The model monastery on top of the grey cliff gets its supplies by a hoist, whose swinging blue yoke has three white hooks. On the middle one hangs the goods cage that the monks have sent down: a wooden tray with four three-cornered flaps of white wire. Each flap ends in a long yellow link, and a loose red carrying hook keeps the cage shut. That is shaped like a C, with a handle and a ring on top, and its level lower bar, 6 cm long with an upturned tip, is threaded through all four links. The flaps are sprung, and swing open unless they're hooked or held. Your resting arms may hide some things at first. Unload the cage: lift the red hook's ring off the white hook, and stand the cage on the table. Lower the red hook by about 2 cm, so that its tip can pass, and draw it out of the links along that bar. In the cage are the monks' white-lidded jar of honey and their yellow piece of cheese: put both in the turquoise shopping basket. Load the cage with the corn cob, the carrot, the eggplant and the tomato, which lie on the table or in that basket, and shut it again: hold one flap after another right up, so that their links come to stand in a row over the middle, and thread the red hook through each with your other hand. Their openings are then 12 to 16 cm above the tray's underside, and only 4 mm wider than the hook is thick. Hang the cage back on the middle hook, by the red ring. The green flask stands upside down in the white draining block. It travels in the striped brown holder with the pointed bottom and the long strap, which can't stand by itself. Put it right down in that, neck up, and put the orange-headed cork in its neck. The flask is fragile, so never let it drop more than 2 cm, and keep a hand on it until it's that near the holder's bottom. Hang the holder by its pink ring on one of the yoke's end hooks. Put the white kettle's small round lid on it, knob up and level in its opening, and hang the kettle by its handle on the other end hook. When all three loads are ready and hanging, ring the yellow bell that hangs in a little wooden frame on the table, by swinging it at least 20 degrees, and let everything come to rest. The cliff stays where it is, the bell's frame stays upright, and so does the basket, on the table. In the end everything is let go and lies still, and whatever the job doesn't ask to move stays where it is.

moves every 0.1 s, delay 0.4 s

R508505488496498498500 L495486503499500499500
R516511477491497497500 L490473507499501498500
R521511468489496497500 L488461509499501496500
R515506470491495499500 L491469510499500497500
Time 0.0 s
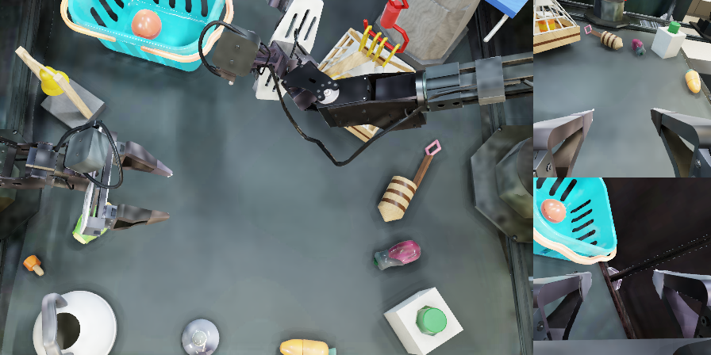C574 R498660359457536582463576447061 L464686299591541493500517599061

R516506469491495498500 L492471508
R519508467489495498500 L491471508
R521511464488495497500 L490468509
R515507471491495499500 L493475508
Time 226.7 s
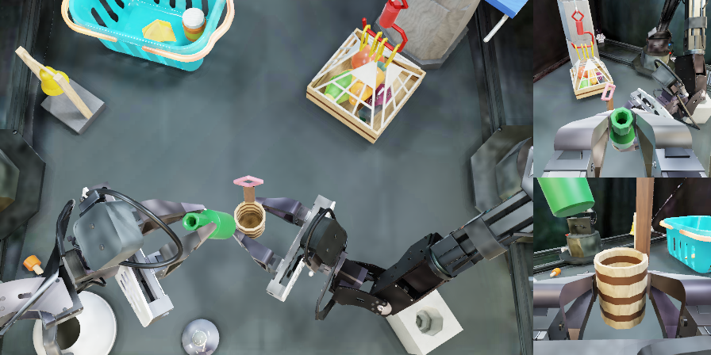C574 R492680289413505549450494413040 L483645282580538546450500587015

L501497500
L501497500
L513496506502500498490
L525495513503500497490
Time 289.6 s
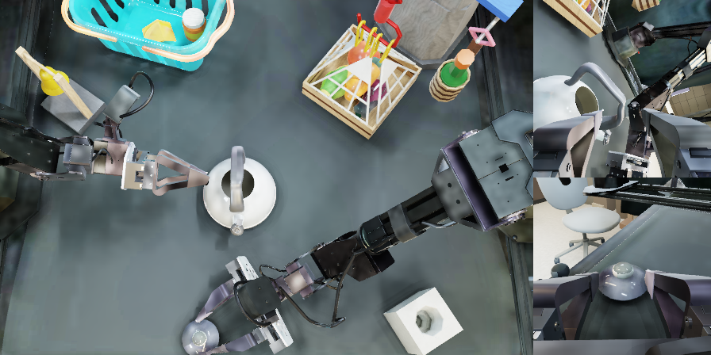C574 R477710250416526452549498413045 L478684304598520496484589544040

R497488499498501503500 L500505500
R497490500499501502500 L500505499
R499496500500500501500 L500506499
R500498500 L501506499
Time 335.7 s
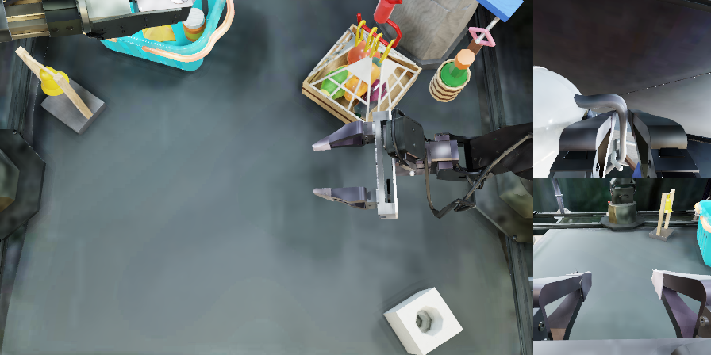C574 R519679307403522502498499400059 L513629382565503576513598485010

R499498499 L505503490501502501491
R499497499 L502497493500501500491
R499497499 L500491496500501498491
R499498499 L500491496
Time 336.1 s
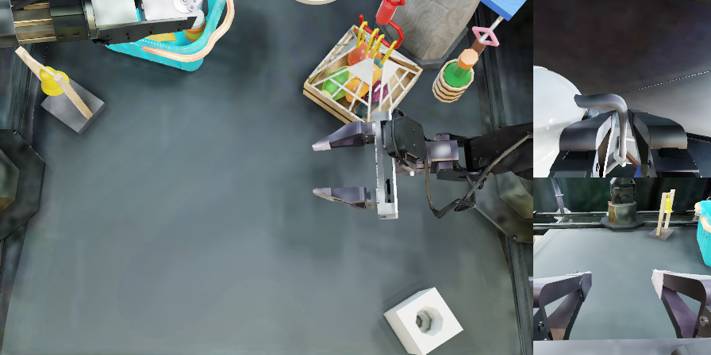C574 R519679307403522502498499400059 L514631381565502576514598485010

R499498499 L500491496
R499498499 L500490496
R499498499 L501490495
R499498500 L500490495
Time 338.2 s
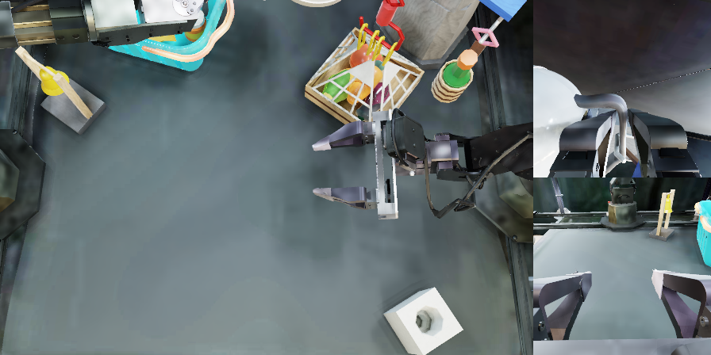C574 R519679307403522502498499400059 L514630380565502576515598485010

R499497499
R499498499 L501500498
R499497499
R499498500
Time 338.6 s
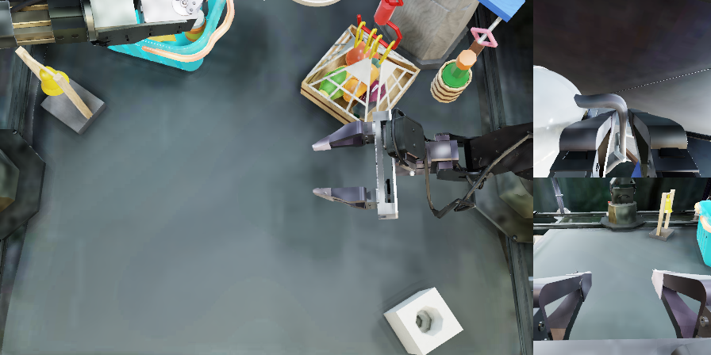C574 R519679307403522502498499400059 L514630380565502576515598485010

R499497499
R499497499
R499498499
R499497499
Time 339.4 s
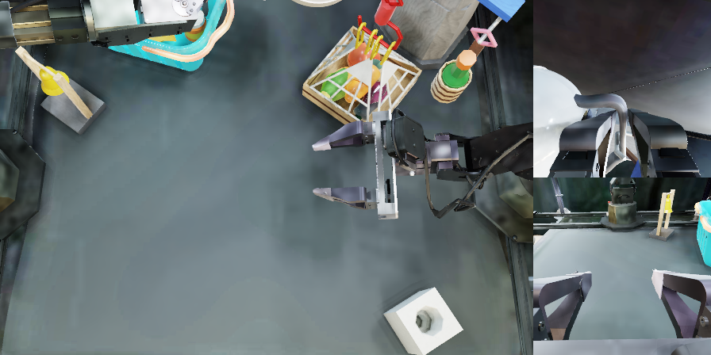C574 R519679307403522502498499400059 L514630380565502576515598485010

R499498499 L501500500500500500518
R499498499 L500499500500500500518
R499498499 L500500500500500500513
R499498499
R499498499 L500501502
R499498499 L500501502
R499498499 L499500502
R499498499 L500501502
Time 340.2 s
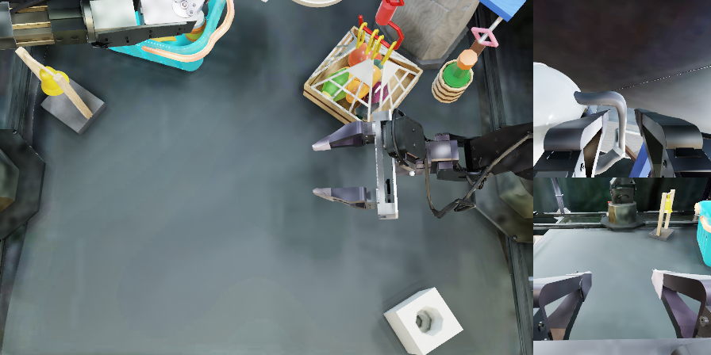C574 R519679307403522502498499400059 L515630379566502575515598485026

R499498499 L499501503
R499498499 L500501502
R499498499 L500501502
R499498499 L500501502
R499498499 L500501502
R499498499 L500501502
R499498499 L500501502
R499498499 L499502503
R499498499
R499498499 L500501502
R499498499 L499500502
R499498499 L499500502
R499498499 L500501502
L500501502
R499498500 L500502502
L500500502
R499498500 L493499494
R499498499 L487498484
L478500475
L474503469
R499498500 L480505477
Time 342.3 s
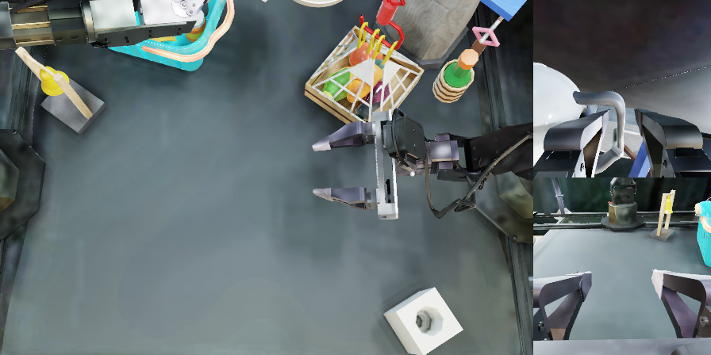C574 R519679306402522501498499400059 L514629379565501576515598485026

L478508480499502502500
R499498500 L472512480499503503500
L477511483499503502500
L476516489496508502511
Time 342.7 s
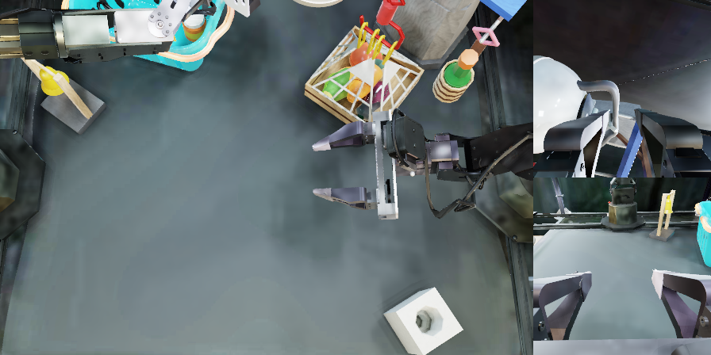C574 R519679306402522501498499400059 L507627370566500575516598485026

L471524495492514503510
R499498500 L466528497490516505514
L462531500489513507510
L471528498491510506505
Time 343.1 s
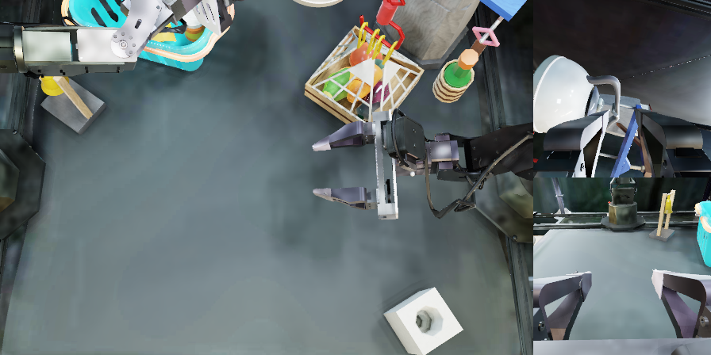C574 R519679306402522501498499400059 L499629363570502572515597482031

L472529495490509506510
L468532496489508507510
L466531497489507508505
L465531497489506509506
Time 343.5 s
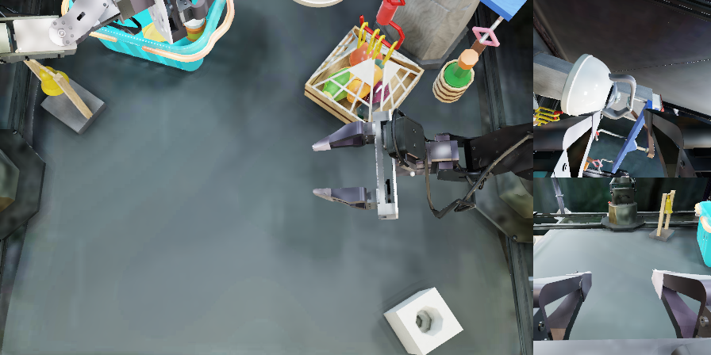C574 R519679306402522501498499400059 L487634361581512557509594468045

L464533496489505511506
L469530496490504510500
L468530496490503513500
L465531495490504517500
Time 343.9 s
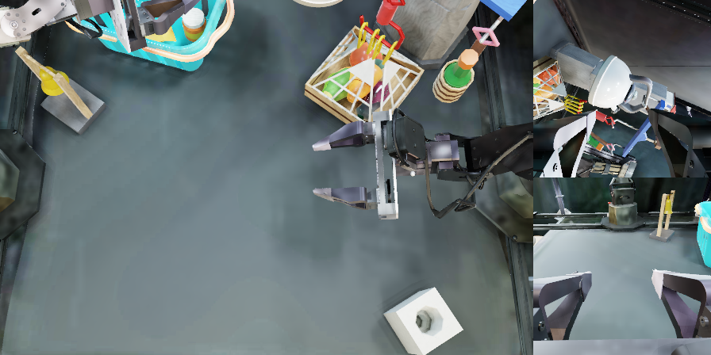C574 R519678306402522501498499400059 L476640359585522547500591457056

L471527498493504515500
L469525500493502516500
L465523498491501517500
L473518499493500514500
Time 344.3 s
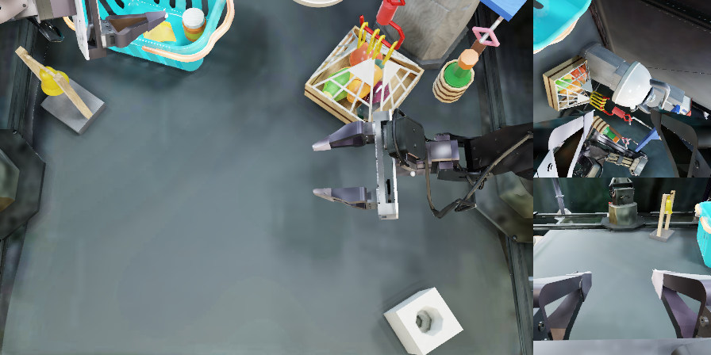C574 R519678306402522501498499400059 L464646355585536538487585448060

L473516500493499514500
L469518498491499517500
L477515500493499513500
L476516500492498514500
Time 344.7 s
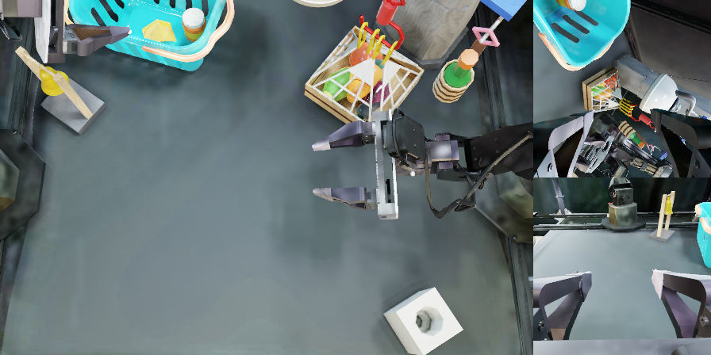C574 R519678306402522501498499400059 L453651354578553533472577443060

L473518498490497517500
L469522499488496521500
L470524499487496522500
L471523499487496522500
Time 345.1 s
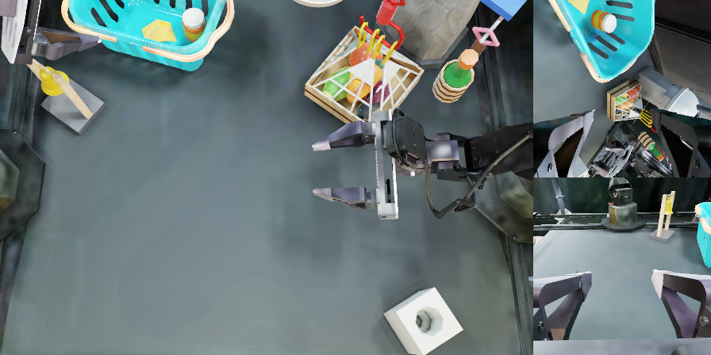C574 R519678306402522501498499400059 L443655352569566529460568439060

L471522498487496522500
L472520497487496522500
L474518497487496522500
L476516496488497522500
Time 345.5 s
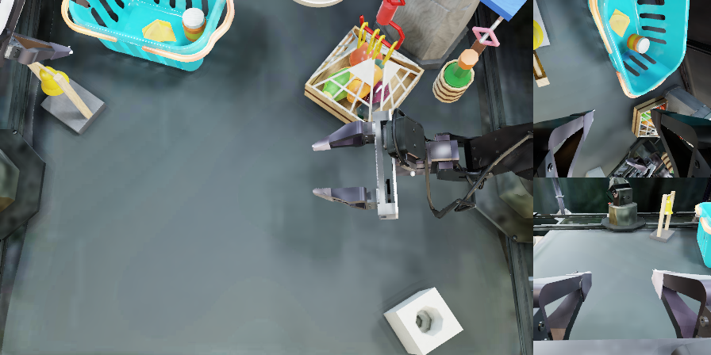C574 R519678306402522501498499400059 L432660350550584523448550430060

L478515495488497522500
L483514495488497522500
L488512496488497522500
L490517497491498516500
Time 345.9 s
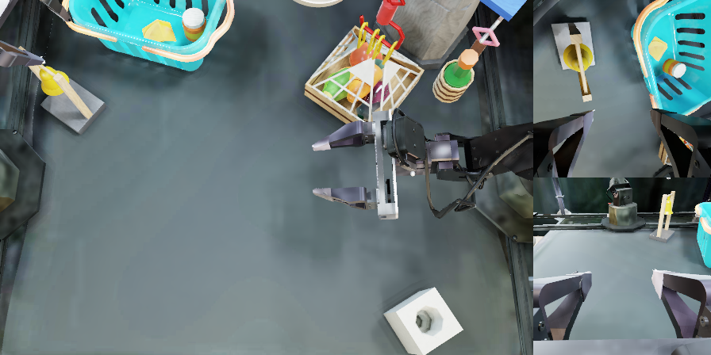C574 R519678306402522501498499400059 L422664349527595514442527424060

L492519498494499509500
L492520498496499505500
L493522497496498504500
L492520498496498504500
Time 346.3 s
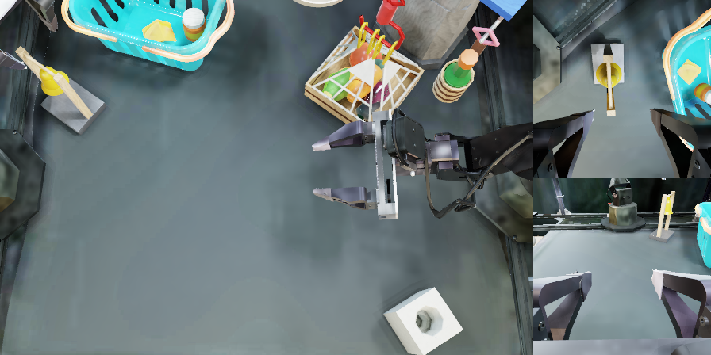C574 R519678306402522501498499400059 L417667348505600504440506420060

L492517498496498504500
L492517497496499504500
L494515497496499503500
L497511497496499502500
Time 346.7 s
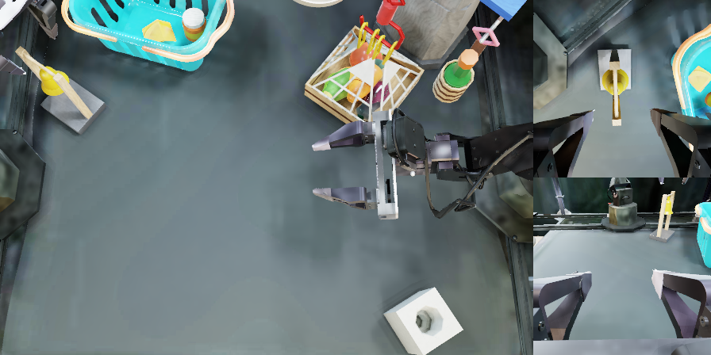C574 R519678306402522501498499400059 L416671347503600503440505420060

L500507496495499502500
L500507496495499502500
L500507497496499502500
L500507498496499502500
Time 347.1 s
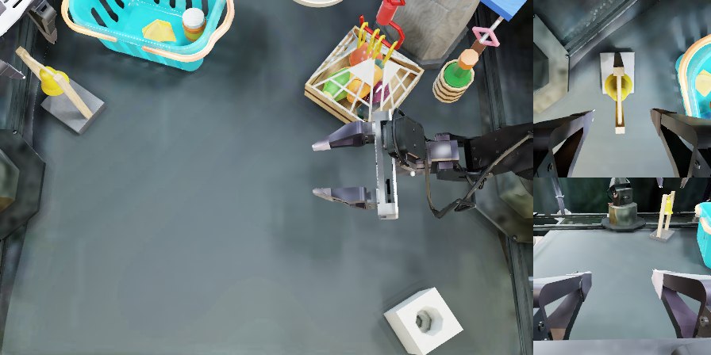C574 R519678306402522501498499400059 L415673347502600503441504420060

L500507498496499502500
L499508498496499502500
L499507498497499502500
L499508498496499503500
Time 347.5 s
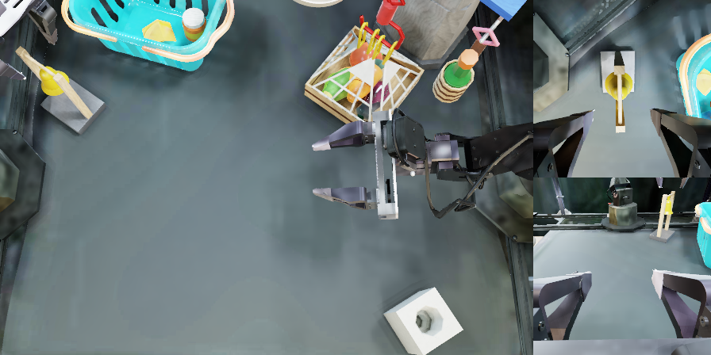C574 R519678306402522501498499400059 L415673347503600502441504420060

L499507498496499502500
L499507498497499503500
L499507498497499502500
L499507498496499502500
L499507498496499502500
L499508498496499503500
L496523498495499504500
L494537498494498505500
L492548496492498506500
L492537496493498506500
L492538497495499505500
L493539497496499504500
L493537497496499503500
L493523492491499505500
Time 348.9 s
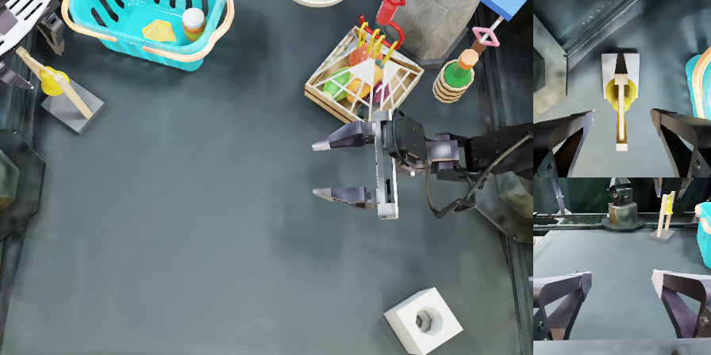C574 R519678306402522501498499400059 L414682347501600500441500419060

L493512487486498508500
L490505483482498511500
L489501484482498512500
L490500487485498510500
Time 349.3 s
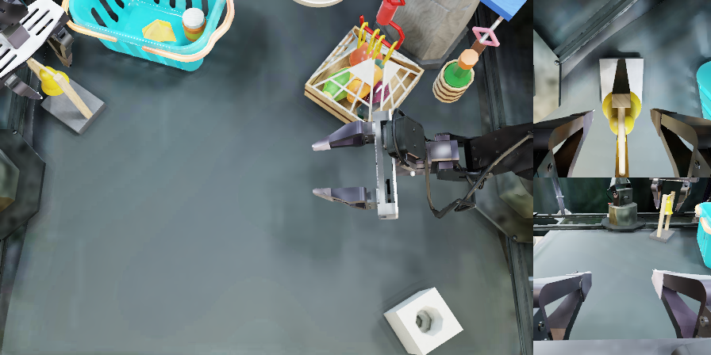C574 R519678306402522501498499400059 L413691347499600499441498419060

L491501488487499509500
L492501489488499508500
L493501490489499508500
L493501491489498508500
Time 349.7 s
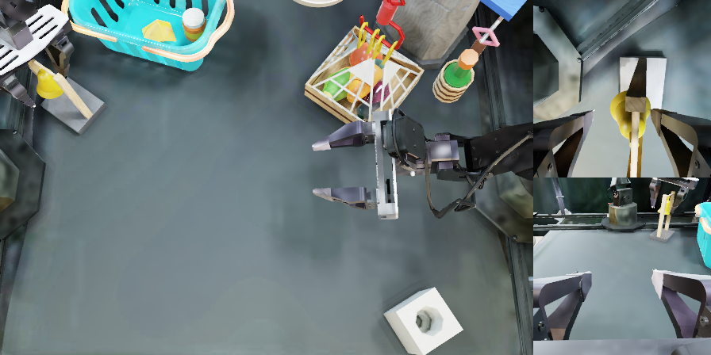C574 R519678306402522501498499400059 L411690342489598482442479421060

L493501491490498507500
L495501493494499505500
L495501497498500503500
L496502498
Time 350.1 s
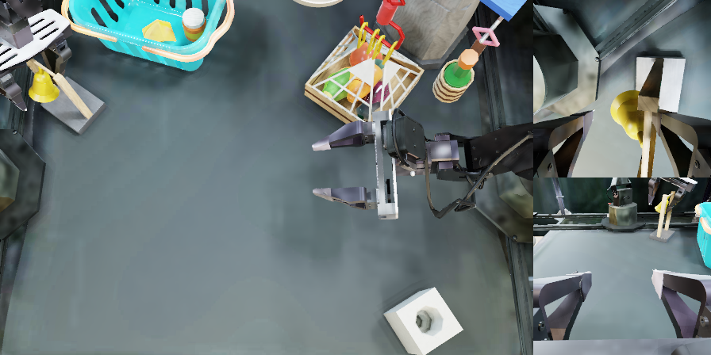C574 R519678306402522501498499400059 L409689340482595473444468424060

L498502497
L498503496497499502500
L498503496497499502500
L498504496497499502500
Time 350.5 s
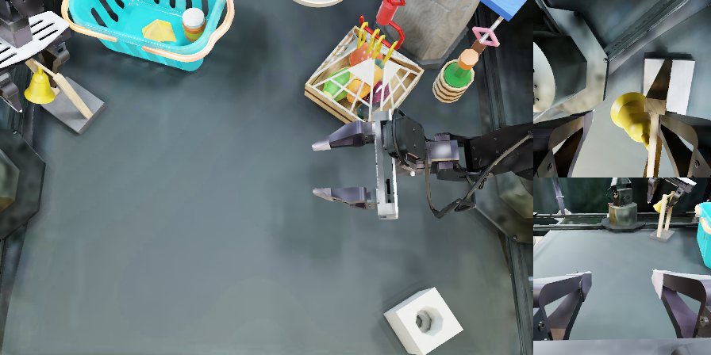C574 R519678306402522501498499400059 L408689339480594472444465425060

L498504496497499502500
L498503496497499502500
L498504496497499502500
L498504496497499502500
L498503496497499502500
L498503496497499502500
L498504496497499502500
L498504496497499502500
L498504496496499502500
L498504496496499502500
L505484505496499502500
L512464515496499503500
L515452520496498503500
L515450520496498503500
L511447515496498502500
L508445511496498502500
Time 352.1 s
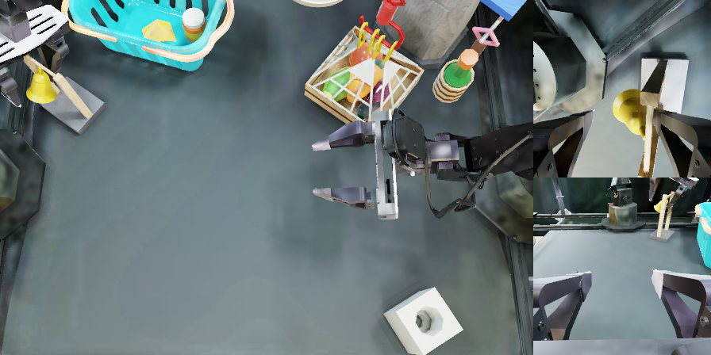C574 R519678306402522501498499400059 L410682342480594473444466425060

L504466505496499502500
L500488500497499502500
L499500500497499502500
L499503499497499502500
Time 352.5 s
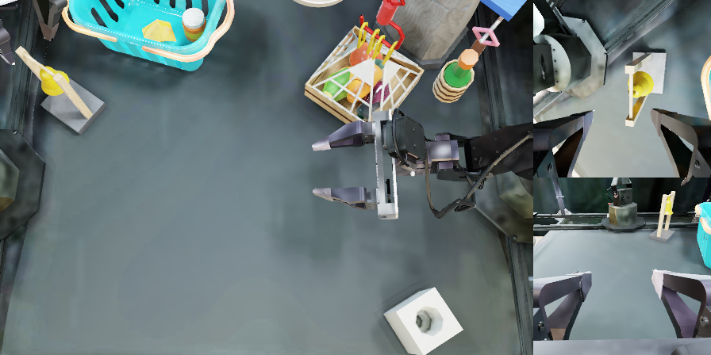C574 R519678306402522501498499400059 L415662349480594472444466425060

L500503499497499502500
L499504499497499502500
L500503500497499502500
L500503500497499502500
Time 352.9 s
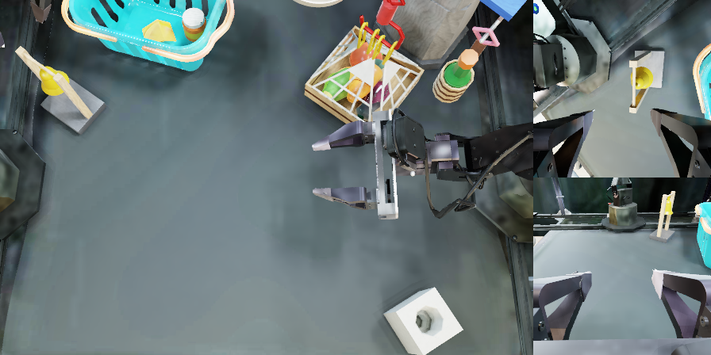C574 R519678306402522501498499400059 L415658349480594472444465425060

L500503500497499502500
L500504499497499502500
L500504499497499502500
L500504499497499502500
L500504499497499502500
L500504499497499502500
L500504499497499502500
L500504499497499502500
L500504499497499502500
L500503499497499502500
L500503500497499502500
L500503499
L500503500
L500503500
L500503500
L500503500
L500503500
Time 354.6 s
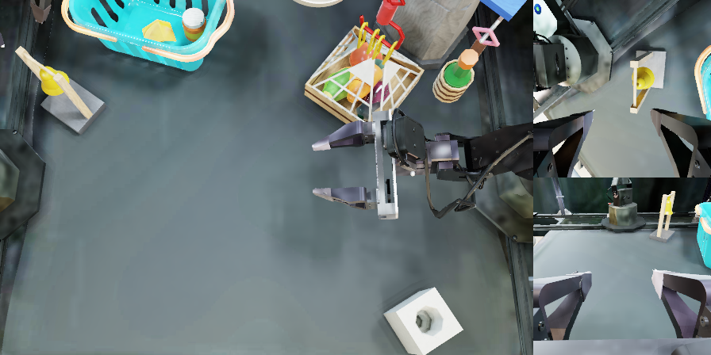C574 R519678306402522501498499400059 L415658349479593471444464425060

L500503500
L500503500
L500503499
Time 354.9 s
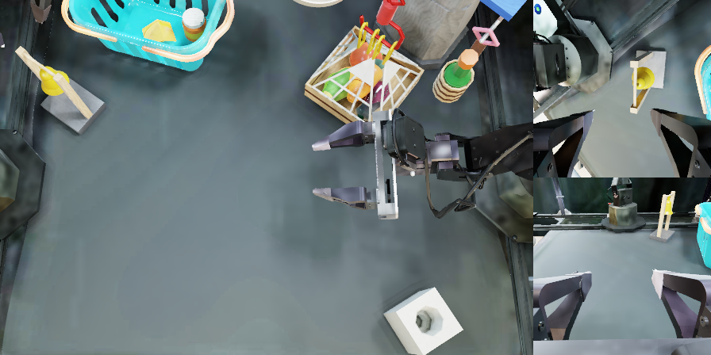C574 R519678306402522501498499400059 L415658349479593471444464425060

done
